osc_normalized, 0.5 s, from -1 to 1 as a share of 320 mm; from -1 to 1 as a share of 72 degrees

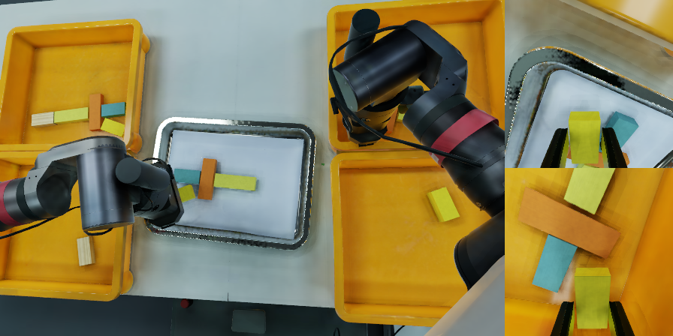R 363 -300 42, 0 0 -100, -98 -18 0, 29. L 208 76 47, 0 0 -100, 94 34 0, 29. Camera 154 -198 720, 17 16 -97, 3 -99 -15

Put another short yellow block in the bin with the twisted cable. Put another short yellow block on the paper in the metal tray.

[0.003, -0.003, -0.065, 0.000, 0.000, 0.000, 1.00, 0.002, -0.002, -0.058, -0.004, -0.006, 0.008, 1.00]
